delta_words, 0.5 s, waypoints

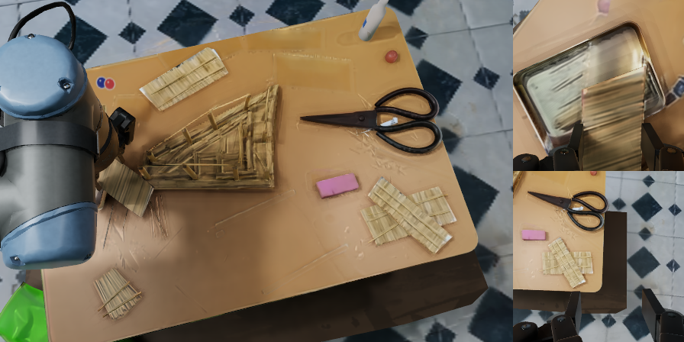R 318 387 99, -9 92 38, 95 -3 30, 50. L -217 689 206, -10 99 3, 58 4 82, 45. Camera 722, 0 96 28, 100 0 0

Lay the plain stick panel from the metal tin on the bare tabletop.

R left 1 down 2 away 1 tipaway 0 open 1 L up 47 near 31 ccw 5 tipright 1 close 10
